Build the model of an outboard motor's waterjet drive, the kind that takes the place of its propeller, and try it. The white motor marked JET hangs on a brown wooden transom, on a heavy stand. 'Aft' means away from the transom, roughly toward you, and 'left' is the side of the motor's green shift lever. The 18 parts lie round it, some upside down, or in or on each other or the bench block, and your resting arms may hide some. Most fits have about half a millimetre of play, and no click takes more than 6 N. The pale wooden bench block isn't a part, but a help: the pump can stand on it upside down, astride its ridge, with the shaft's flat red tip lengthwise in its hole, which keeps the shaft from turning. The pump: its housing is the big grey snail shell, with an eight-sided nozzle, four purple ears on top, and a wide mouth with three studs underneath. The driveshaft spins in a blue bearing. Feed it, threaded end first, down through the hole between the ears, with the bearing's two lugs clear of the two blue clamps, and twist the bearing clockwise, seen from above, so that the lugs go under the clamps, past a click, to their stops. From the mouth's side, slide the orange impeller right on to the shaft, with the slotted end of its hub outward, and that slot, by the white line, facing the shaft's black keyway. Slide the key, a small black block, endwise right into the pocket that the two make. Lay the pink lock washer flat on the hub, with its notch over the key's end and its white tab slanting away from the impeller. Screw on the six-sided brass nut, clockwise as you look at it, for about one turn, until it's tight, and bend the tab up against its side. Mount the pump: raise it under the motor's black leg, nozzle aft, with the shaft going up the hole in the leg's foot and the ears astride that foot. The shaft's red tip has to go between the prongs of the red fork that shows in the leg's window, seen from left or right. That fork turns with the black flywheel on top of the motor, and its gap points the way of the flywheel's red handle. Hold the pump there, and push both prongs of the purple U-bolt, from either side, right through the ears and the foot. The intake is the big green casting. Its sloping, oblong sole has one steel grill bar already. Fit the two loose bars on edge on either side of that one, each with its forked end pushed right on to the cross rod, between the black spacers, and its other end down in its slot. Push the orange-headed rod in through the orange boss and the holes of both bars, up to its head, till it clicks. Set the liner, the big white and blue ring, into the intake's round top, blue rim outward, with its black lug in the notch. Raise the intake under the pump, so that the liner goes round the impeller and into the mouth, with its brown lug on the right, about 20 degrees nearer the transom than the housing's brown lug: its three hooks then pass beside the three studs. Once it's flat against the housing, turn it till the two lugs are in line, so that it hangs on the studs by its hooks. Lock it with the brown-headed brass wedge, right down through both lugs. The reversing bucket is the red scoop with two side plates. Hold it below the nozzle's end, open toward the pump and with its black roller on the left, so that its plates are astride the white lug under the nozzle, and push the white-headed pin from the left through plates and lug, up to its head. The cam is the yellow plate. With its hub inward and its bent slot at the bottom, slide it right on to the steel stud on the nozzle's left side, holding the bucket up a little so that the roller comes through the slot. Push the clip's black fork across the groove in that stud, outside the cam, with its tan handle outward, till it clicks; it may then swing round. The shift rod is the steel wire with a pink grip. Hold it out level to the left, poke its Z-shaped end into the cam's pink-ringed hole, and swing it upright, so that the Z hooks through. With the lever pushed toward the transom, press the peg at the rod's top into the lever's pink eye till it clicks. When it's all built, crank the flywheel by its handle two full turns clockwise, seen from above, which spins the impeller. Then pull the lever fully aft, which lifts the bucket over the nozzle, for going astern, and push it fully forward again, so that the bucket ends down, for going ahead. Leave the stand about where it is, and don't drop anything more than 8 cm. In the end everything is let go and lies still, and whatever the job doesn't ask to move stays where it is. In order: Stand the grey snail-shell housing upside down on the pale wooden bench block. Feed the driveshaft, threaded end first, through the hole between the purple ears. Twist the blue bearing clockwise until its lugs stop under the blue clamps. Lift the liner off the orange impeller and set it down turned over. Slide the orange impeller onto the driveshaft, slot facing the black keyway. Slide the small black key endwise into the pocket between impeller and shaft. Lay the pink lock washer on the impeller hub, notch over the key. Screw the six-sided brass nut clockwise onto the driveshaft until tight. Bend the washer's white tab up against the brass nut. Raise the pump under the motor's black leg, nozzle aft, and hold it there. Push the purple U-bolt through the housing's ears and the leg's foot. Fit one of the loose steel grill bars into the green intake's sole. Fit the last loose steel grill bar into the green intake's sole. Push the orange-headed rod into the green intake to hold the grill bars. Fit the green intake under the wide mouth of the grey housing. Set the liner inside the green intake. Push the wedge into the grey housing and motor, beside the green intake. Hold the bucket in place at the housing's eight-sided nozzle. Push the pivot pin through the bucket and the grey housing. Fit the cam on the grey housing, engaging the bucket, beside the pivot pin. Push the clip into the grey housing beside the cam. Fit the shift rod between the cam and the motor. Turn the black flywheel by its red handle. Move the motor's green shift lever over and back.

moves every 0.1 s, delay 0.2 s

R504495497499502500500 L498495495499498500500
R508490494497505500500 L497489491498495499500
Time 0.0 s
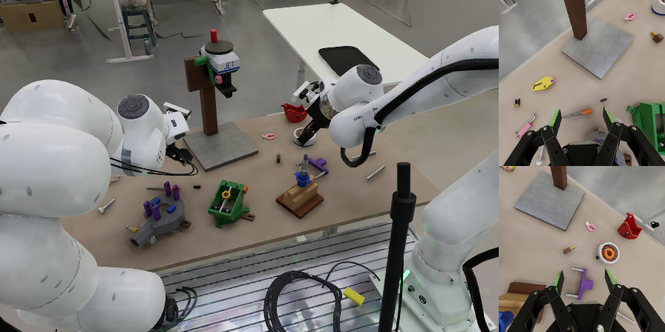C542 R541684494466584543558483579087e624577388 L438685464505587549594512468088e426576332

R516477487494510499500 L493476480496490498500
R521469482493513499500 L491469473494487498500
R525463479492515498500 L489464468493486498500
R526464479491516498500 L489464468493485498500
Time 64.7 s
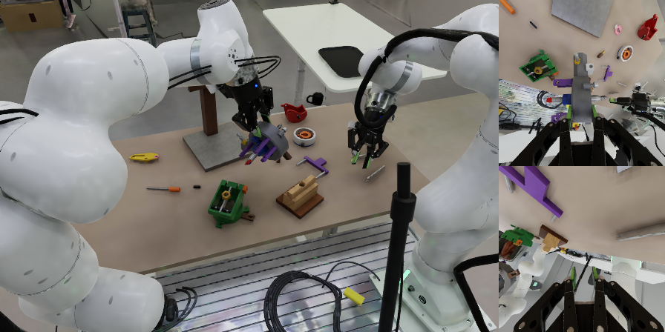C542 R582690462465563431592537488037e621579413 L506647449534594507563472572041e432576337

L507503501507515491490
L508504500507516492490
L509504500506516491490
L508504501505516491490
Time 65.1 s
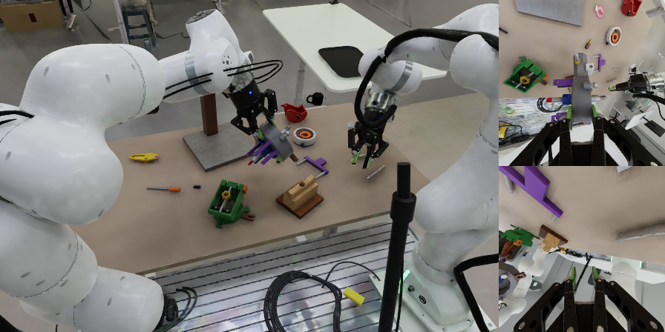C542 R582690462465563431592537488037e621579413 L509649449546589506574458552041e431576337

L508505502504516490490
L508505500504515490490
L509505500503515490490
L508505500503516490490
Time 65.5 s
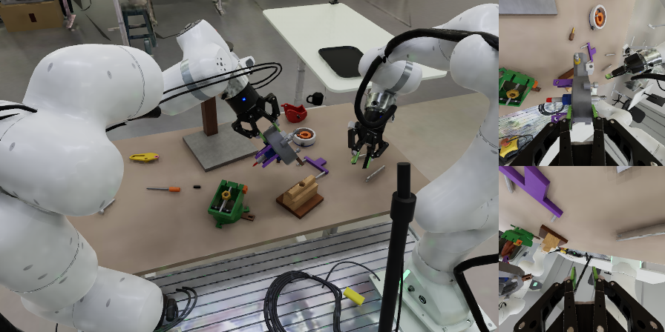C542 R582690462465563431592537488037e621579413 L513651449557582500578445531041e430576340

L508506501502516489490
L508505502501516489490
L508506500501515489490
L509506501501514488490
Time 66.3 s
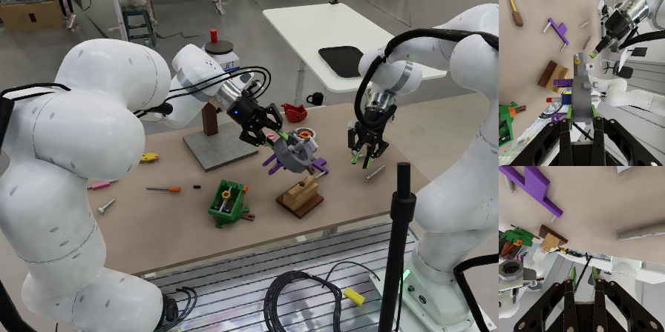C542 R582690462465563431592537488037e621579413 L519658448576560476561421498041e432579356

L508509500499499480490
L508509499498500480490
L507510500498500481490
L506508501499500484490
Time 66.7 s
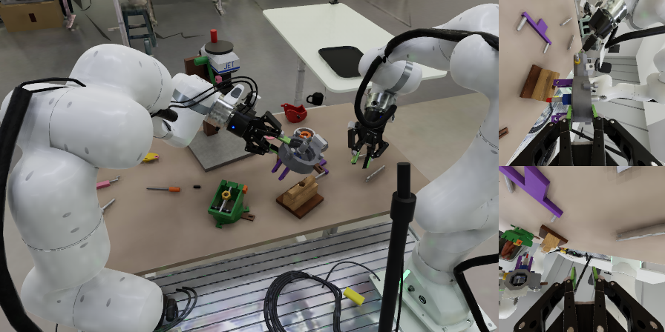C542 R582690462465563431592537488037e621579413 L523662448589537473538407498041e433581363

L504505500499499488490
L504503499499500490490
L503504499499500491490
L503505500499500490490
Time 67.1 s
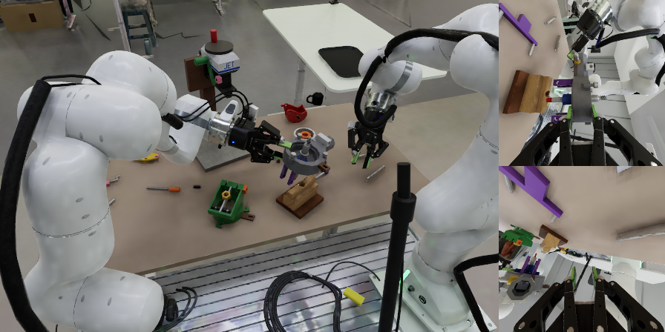C542 R582690462465563431592537488037e621579413 L525665448595518473518402499041e434585371

L503504500499500491490
L503502500499500492490
L503502500499500493490
L502501500500500496490
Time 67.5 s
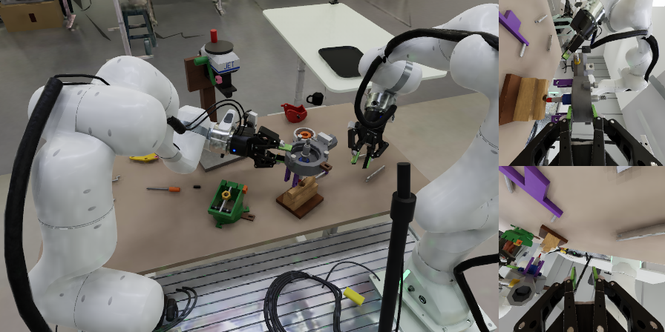C542 R582690462465563431592537488037e621579413 L526667448596506473506400500041e435588376

hold
L500498500
L500498499
hold
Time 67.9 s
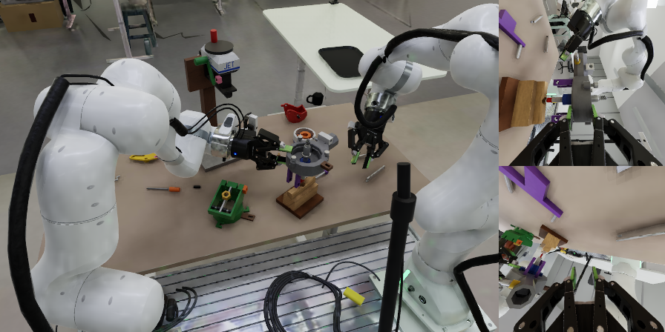C542 R582690462465563431592537488037e621579413 L527668448596501473501400500041e435589379

hold
hold
hold
hold
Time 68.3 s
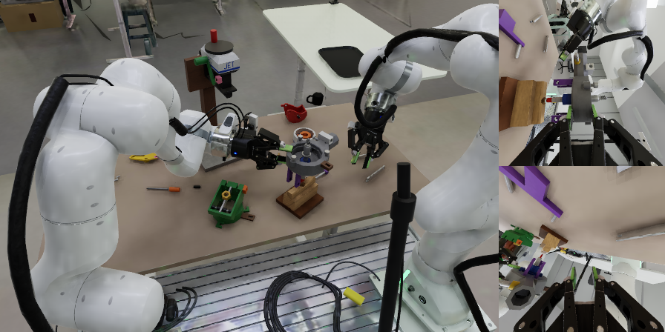C542 R582690462465563431592537488037e621579413 L527668448596501473501400500041e435589378

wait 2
L499501499
L499502499
L499504499
L500506499
L500506500
L500505501
L501502501
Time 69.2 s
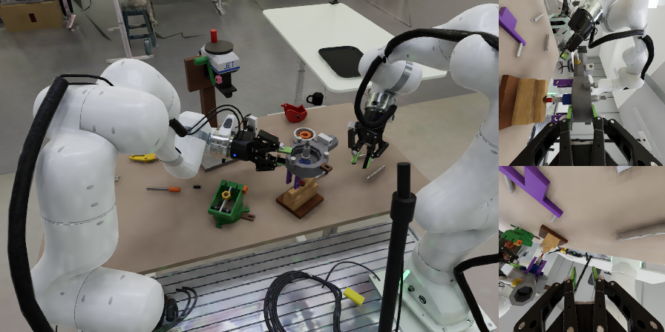C542 R582690462465563431592537488037e621579413 L527669447596501473501400500041e435589379

hold
hold
hold
hold
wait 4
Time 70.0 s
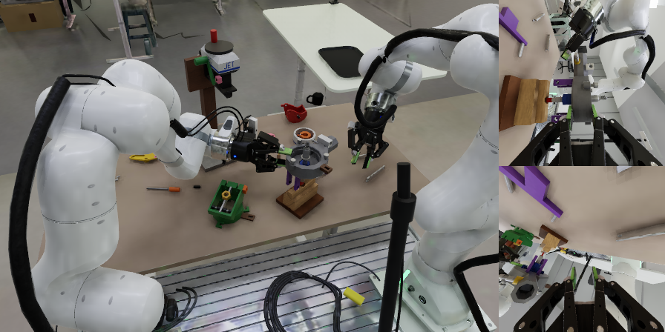C542 R582690462465563431592537488037e621579413 L527670448596501473501400500041e435590379

L500501500
hold
L499503500
L499504501499500499490
L499506501
L500505501
L500505500
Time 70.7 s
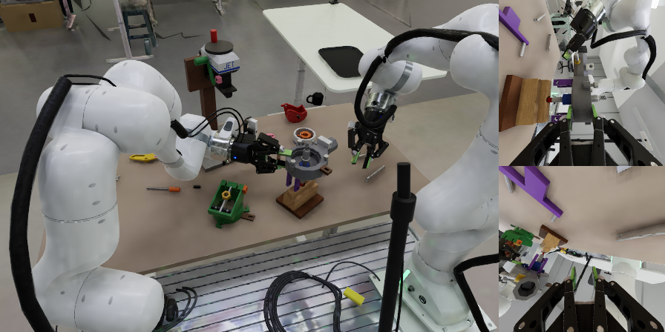C542 R582690462465563431592537488037e621579413 L527671448596501473501400501041e435590380

L500505500
L500504500
L500502500
L500501500
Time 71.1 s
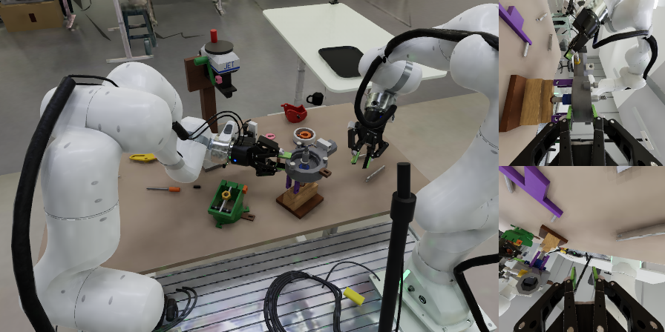C542 R582690462465563431592537488037e621579413 L527674448596500473501400501041e435591382

hold
hold
hold
hold
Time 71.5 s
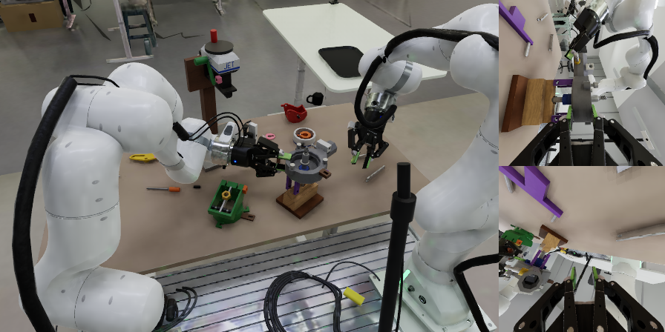C542 R582690462465563431592537488037e621579413 L527675448596500473501400501041e435592382

hold
L500500500
hold
L500502500
L500504500501500500490
L500506501
L500506501
L500507500
L500507500
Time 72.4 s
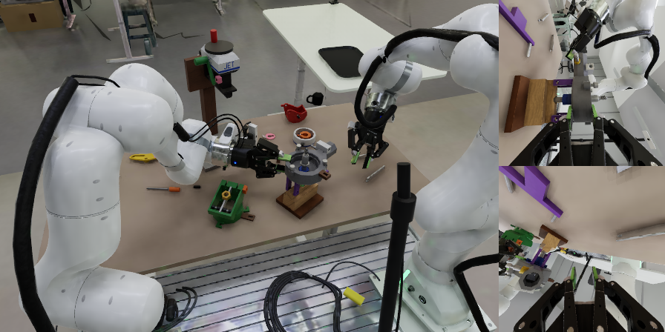C542 R582690462465563431592537488037e621579413 L527676448596500473500400500041e436592383

L500508500
L500508500
L500506500
L500504500
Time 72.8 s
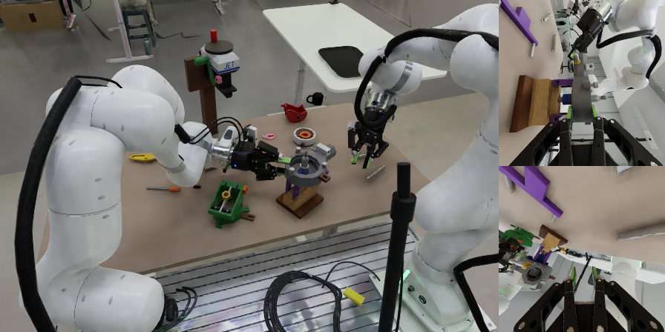C542 R582690462465563431592537488037e621579413 L527679448596500473500400500041e436593384

L500503501
L500502500
hold
hold
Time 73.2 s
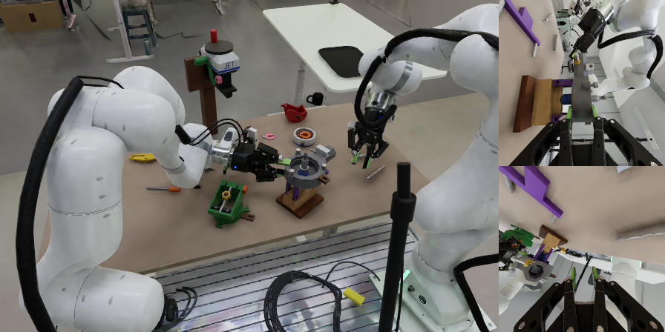C542 R582690462465563431592537488037e621579413 L527680448596500473500400500041e436594385

hold
L500501500500501501514
L500501500500501501512
L500500500500500500512
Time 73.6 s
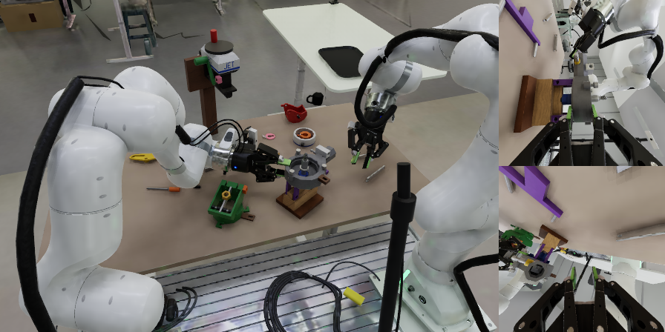C542 R582690462465563431592537488037e621579413 L527680448596500473500400500041e436594385

L499503500500500501505
L499504499
L499504499
L499505499
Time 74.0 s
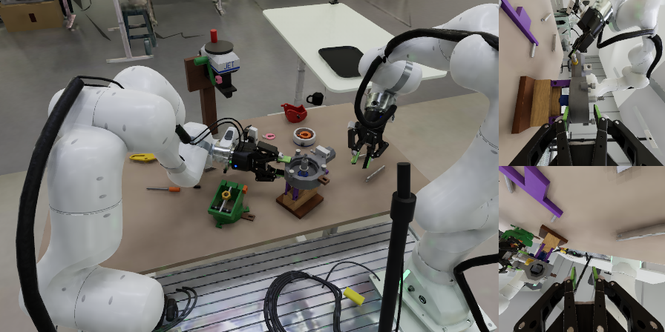C542 R582690462465563431592537488037e621579413 L527679448596500472500400500053e436594385

L499505499
L499505499
L499505499
L499505499
R497499505502498500500 L495504501
R493497510504497499500 L492502502
R486495520509493499494 L484501505
R482494526512491498494 L479499506499500500500
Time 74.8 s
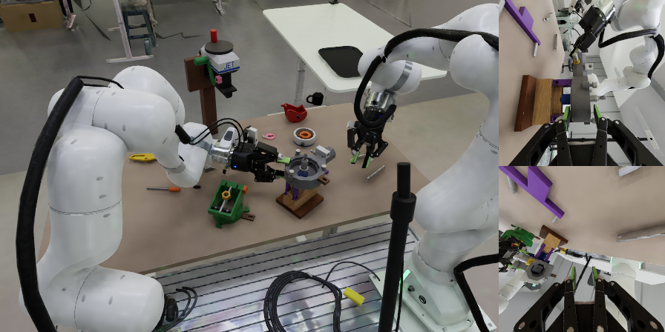C542 R581690463466565431592537490037e620579413 L526680448596501472501400500053e436594385

R480495529513489498492 L476492505496499500500
R481497529513489498500 L478485502493499499500
R488500519508493499500 L487488499495499500500
R488501519508494499495 L488484496492498500492
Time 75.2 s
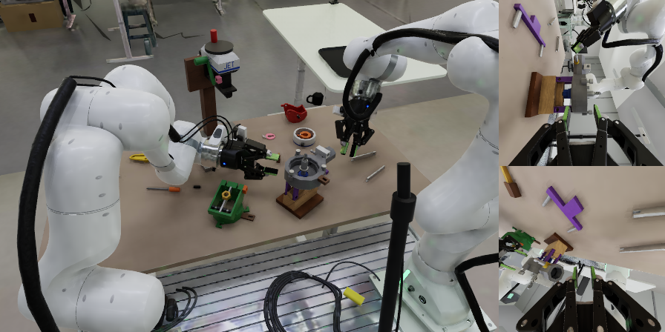C542 R573687473476577440593536509029e618579413 L518678450596499473501400504053e433594385

R485501525510492499495 L487477495487497500492
R485500522509493498500 L488478496490497499495
R485502519508493498500 L488483496490498499500
R487505526511491499500 L489484496486497499500
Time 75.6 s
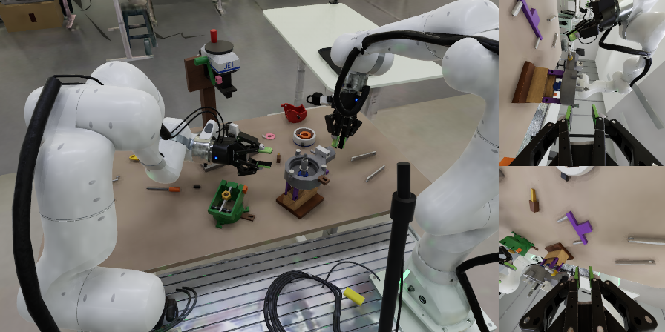C542 R567687482483585450592533524022e616580415 L512670449597496476500402517045e430590380

R486503521509493499500 L489485497490497499500
R484506519508493498492 L488485495490497500492
R486507526511492498492 L489487495485497499492
R486506521509493498494 L489490497489497499495
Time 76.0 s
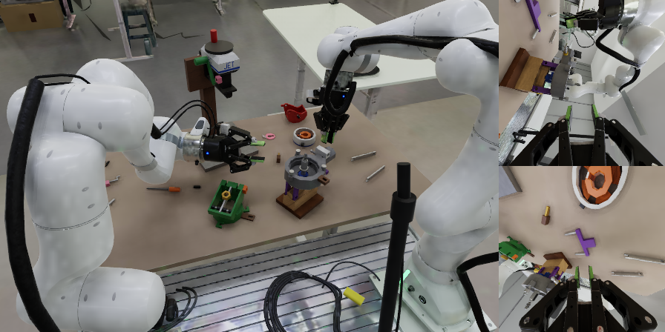C542 R561688490489591460589527537021e613581417 L508663448598491481498406533043e428586375

R485508518508493498500 L488491496490497499500
R486509525511492499500 L488491496486497500500
R485508522509494499500 L488492496489497499500
R485511519508493498500 L488492496490497499493
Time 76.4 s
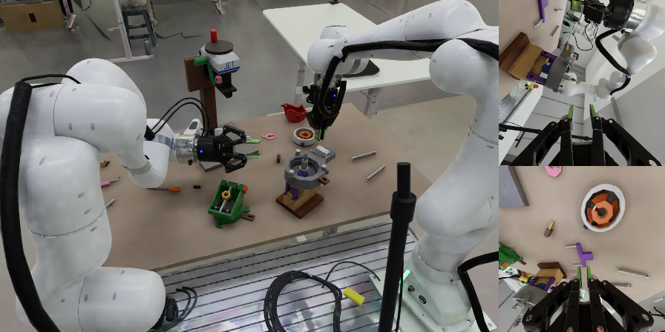C542 R555691500494596473584519550014e611582420 L503660446598487486495413550037e427584371

R486512526511491498500 L489492497486497499493
R485511522509493499500 L489494497489497499495
R486513519508494499500 L487492495489497500500
R487513525511492499500 L487493496485497499500
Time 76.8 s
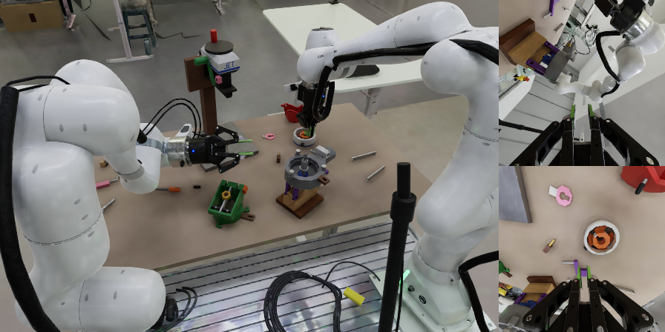C542 R548695509498599486578510562014e608584424 L498656444598484493492424564029e425582366

R488512518509494499500 L489495497490497499500
R491510510505497499500 L489494496490497499492
R496505511504497499500 L487493496485497499492
R496504509503497499500 L481491494482495499492
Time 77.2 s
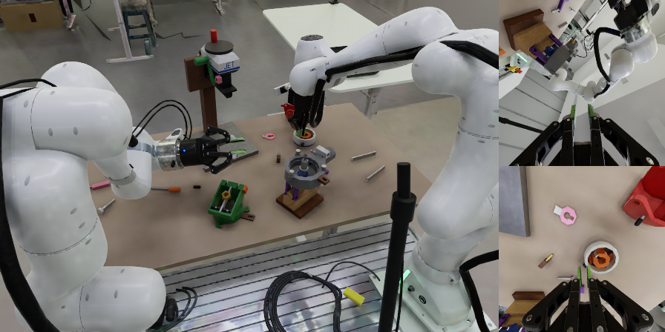C542 R542700515499600498573502569014e605586427 L494654443598482499489434574029e424580361

R497505503 L481491493482495500500
L484493494482495500500
L484494494483496499500
L483496494483496499500
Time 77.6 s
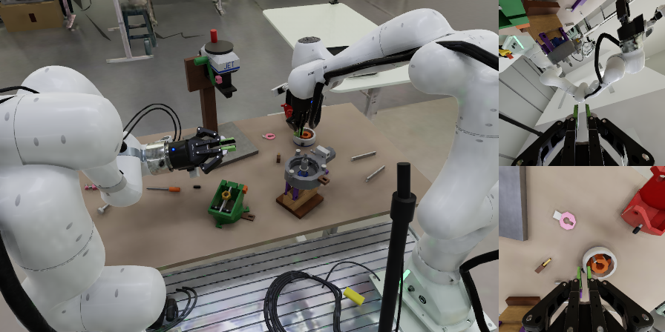C542 R541701518500600501570499571014e604587428 L487651440598482509484457589019e423578351

L482496495482496499500
L482499495482495499500
L482501494483495499500
L483506494483496499500
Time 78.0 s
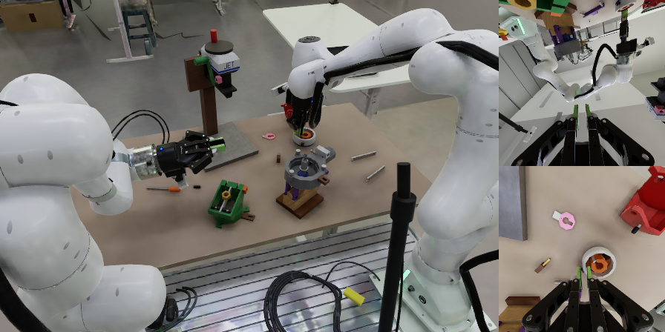C542 R541701518500600501571499571014e604587428 L480649438597484519478482596019e423576341

L484507494483497500500
L490506496490498500500
L492506497493498500500
L494508498493498499500
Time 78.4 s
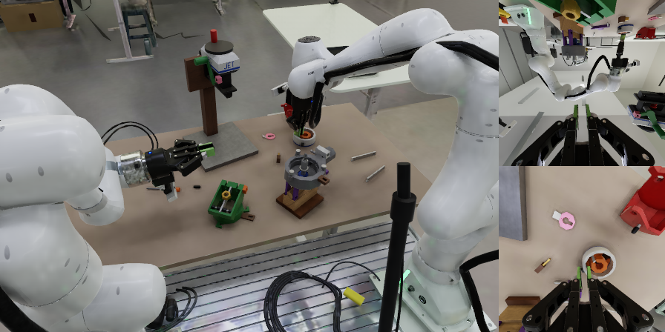C542 R541701518500600501571499571014e604587428 L473651436595488528473505596019e423576333

L492508498493498500500
L494506497494499500500
L495505498495499500500
L495505498496499500500
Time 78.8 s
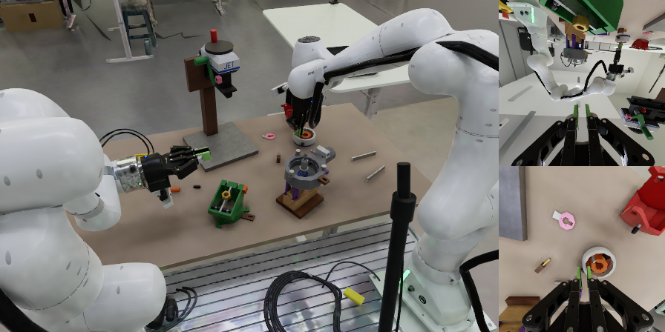C542 R541701518500600501571499571014e604587428 L470654435595491531470515594019e423576332

L496506498496499500500
L495506498496499500500
L497504498
L498501499
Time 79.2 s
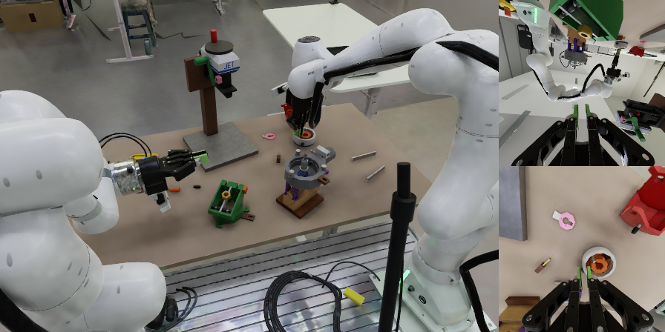C542 R541701518500600501571499571014e604587428 L469656435594492533469521593019e423576331

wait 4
R501502500
R501504500
R501507500
R501508501500500500500
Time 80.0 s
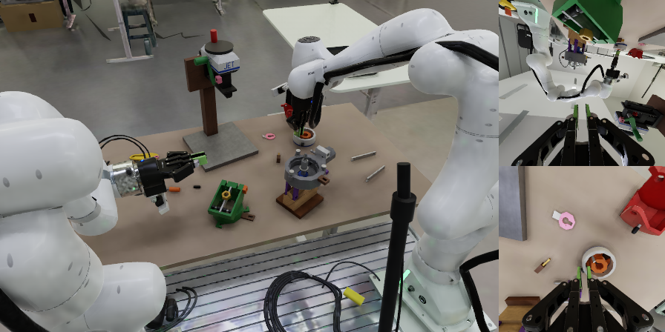C542 R541702518500600501571499571014e604587428 L468657434594493533469522592019e423576331

R501506500
R500505500
R500505500
R500505500
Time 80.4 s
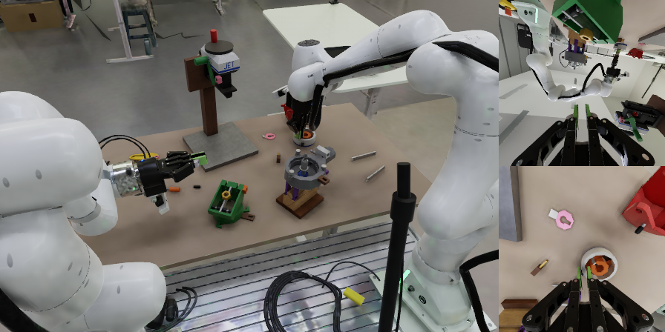C542 R542704518501600501571499571014e603588429 L468657434594493533469522593019e423576331

R500505501
R500505500
R500505500
R500504500
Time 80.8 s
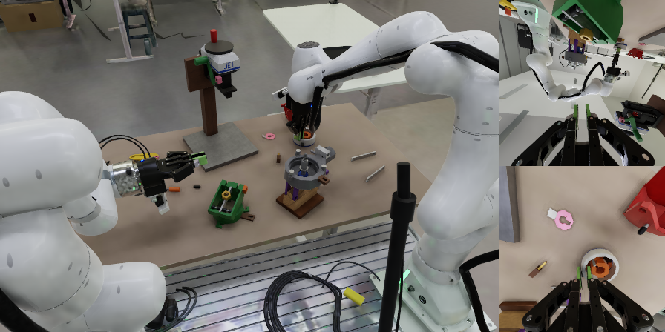C542 R542706519501600501571499571014e603588430 L468657434594493533469522593019e423576331

hold
hold
R500501500500499500485
R500501500500499500485
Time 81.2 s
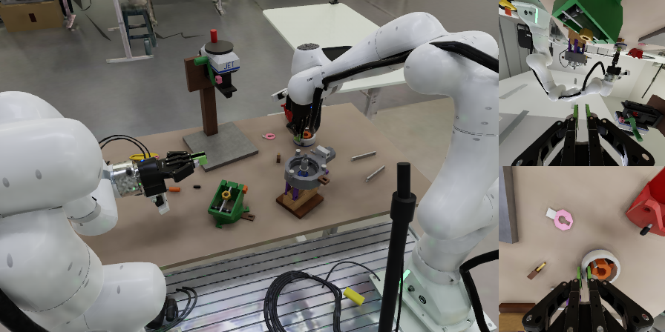C542 R542707519501600501571499571014e603589431 L468657434594493533469522593019e423576331

R500501500500500500488
R500500500500500500491
R500500500500500500491
R500500500500500500491
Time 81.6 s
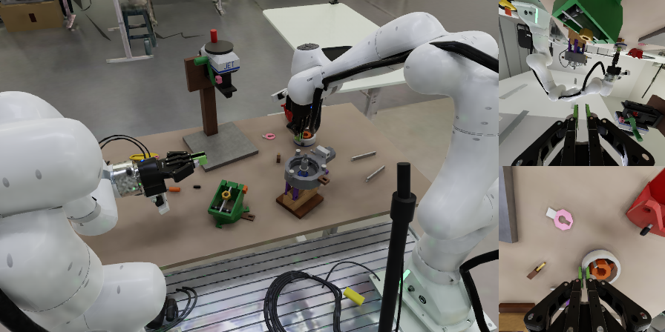C542 R542707519501600501570499571009e603589430 L468657434594493533469522593019e423576331

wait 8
R500498500 L507500503
R500495500 L514499505
R500488500 L526498510
R500482499 L533498512
R500484498 L528499510
R499482497 L527499511
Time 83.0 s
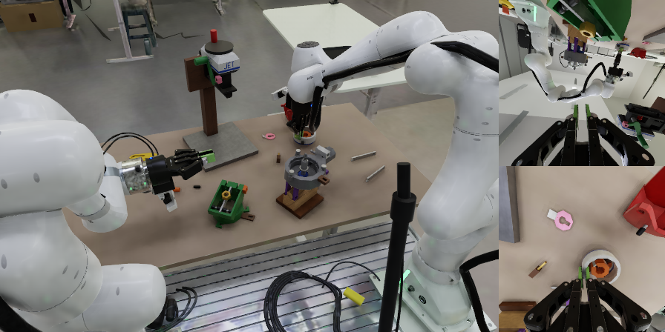C542 R542704519501600501570499571009e603588430 L475656436594493533469522593019e424576331

R498478497 L528498512
R494473491498500505491 L526499510
R490475484496500509491 L515501507
R486481477494500513491 L502501503
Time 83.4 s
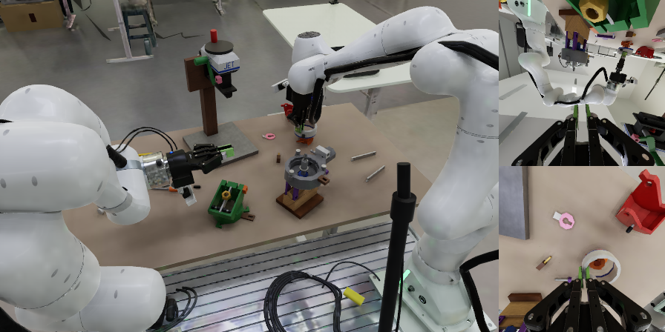C542 R541696518500600501571499571009e605586426 L487655440594493533469522593019e425576333

R483483474493501515491 L501501501
R487488480495501511491
R488488480496500511491
R484486476494500514491
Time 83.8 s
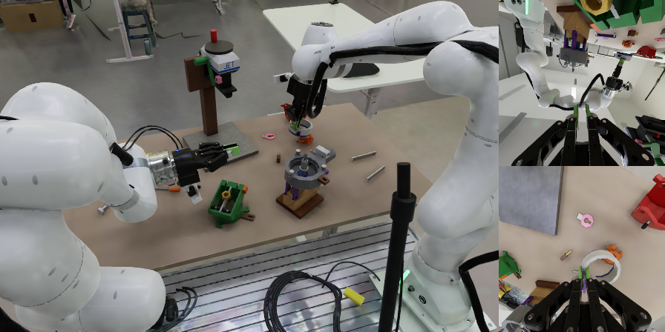C542 R535688510483598493570517569009e608583420 L489655442594493533469522593019e425576334

R487487480496501512491
R489487480496501511491
R483487476494501514491
R486488480495500512491
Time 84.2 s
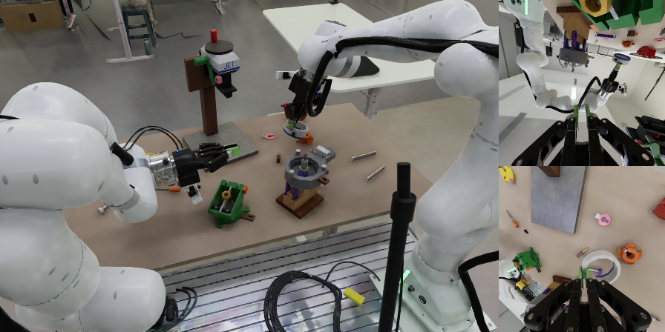C542 R530683502468594487567533567009e611581415 L489656442594493533469522593019e425576334

R490487481496500511491
R483485476495501514491
R486487479496501512491
R489487480496501511491
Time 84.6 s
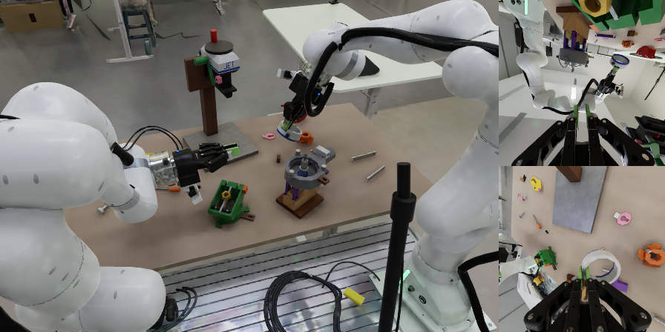C542 R524678494452585480561549563009e612579411 L489656442594493533469522592019e425576335

R484485477494501514491
R486488480495501512491
R489488480496501511491
R484483477495501514491
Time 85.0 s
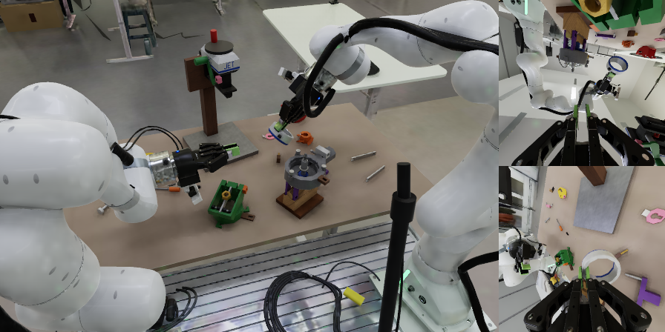C542 R518672485437574475552564557009e614578406 L489656442594493533469522592019e425576335

R487487480496501512491
R489488481496501511491
R484484477495501514491
R487487480496501512491
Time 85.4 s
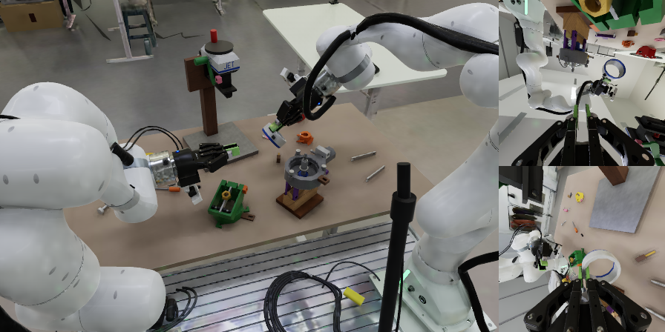C542 R513667477426561471541575552009e616577401 L489656442594493533469522593019e425576335

R489488480496501511491
R484483477495501514491
R488487482496501512491
R489489482496502511491
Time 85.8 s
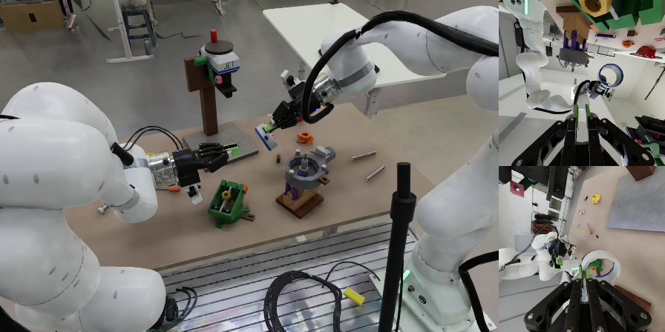C542 R507661468416545468528585546009e617577398 L489656442594493533469522592019e425576335

R486485481495501513491
R488488480496501512491
R492492486497501508491
R492489488497501508491
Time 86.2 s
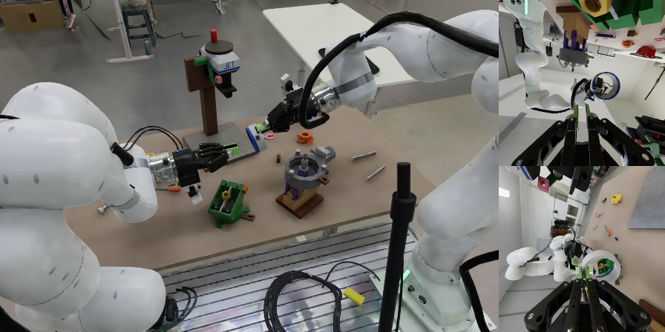C542 R501655460410527466513591539009e617577396 L489656442594493533469522592019e425576335

R492491487498501507491
R494495490498501506491
R495494492498501505491
R497496495499501504491
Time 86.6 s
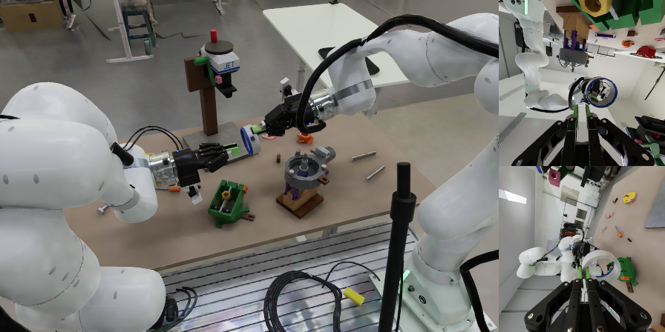C542 R498652455407516466504594535009e617577395 L489656442594493533469522592019e425576335

R497497495500501503491
R497496494499500503491
R496495494499500503491
R497496494499501503491
